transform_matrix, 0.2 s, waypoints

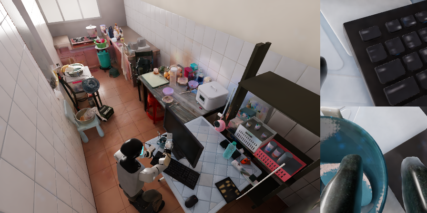R 433 -5 104, 55 47 -69, 58 -81 -9, 24. L 272 10 73, 70 -37 -61, -34 -93 17, 81. Camera -290 -469 1364, 58 44 -68, 61 -79 0
right matrix: 0.603 0.577 0.551 0.433 0.349 -0.812 0.468 -0.005 0.718 -0.090 -0.691 0.104; gripper: 0.024
left matrix: 0.628 -0.337 0.702 0.272 -0.086 -0.926 -0.367 0.010 0.774 0.170 -0.610 0.073; gripper: 0.081

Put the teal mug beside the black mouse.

right matrix: 0.602 0.578 0.551 0.433 0.349 -0.811 0.469 -0.005 0.718 -0.090 -0.690 0.104; gripper: 0.010
left matrix: 0.627 -0.337 0.702 0.272 -0.086 -0.926 -0.367 0.010 0.774 0.170 -0.610 0.073; gripper: 0.083
